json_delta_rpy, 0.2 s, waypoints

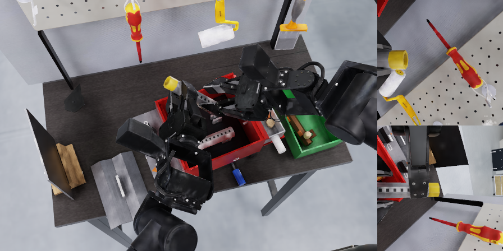R 480 -88 246, 42 73 -53, 88 -48 4, 36. L 502 -31 254, 95 -20 -22, 4 -64 77, 26. Camera 142 44 953, 38 -10 -92, -25 -97 0

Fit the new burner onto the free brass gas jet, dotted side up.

{"right": {"position": {"x": 7.2, "y": 10.8, "z": -7.0}, "rotation": {"roll": 0.1, "pitch": -0.4, "yaw": -0.3}, "grip": 0.35}, "left": {"position": {"x": 0.0, "y": 0.3, "z": 0.0}, "rotation": {"roll": 0.1, "pitch": -0.1, "yaw": 0.0}, "grip": 0.00}}
